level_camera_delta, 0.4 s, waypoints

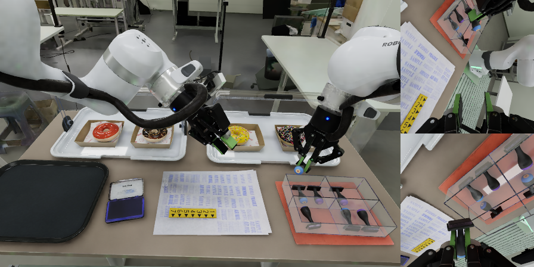R 291 445 423, -23 95 -21, 72 2 -70, 14. L 75 367 408, 71 55 -45, 40 -83 -38, 37. Camera 573, 2 63 78, 100 -3 0

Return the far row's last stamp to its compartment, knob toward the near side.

R596521494511456478486 L500500499500501499501
